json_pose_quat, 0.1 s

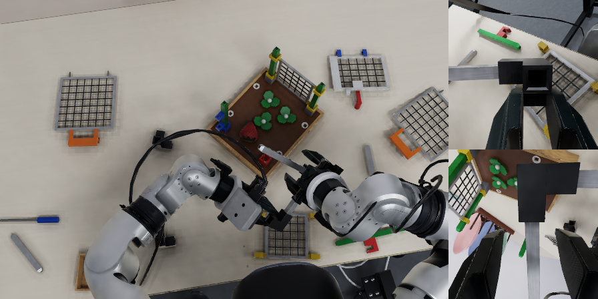R 279 -77 153, 63 25 -73, -68 63 -37, 43. L 209 -32 77, -42 -76 -50, -68 63 -38, 17. Camera 81 62 938, 29 -2 -96, -8 -100 0
{"right": {"position": [0.279, -0.077, 0.153], "rotation": [0.363, -0.427, 0.827, -0.035], "gripper": 0.043}, "left": {"position": [0.209, -0.032, 0.077], "rotation": [0.364, 0.261, -0.826, 0.343], "gripper": 0.017}}

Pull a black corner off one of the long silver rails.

{"right": {"position": [0.272, -0.079, 0.159], "rotation": [0.361, -0.427, 0.828, -0.034], "gripper": 0.044}, "left": {"position": [0.209, -0.031, 0.076], "rotation": [0.364, 0.263, -0.826, 0.342], "gripper": 0.000}}
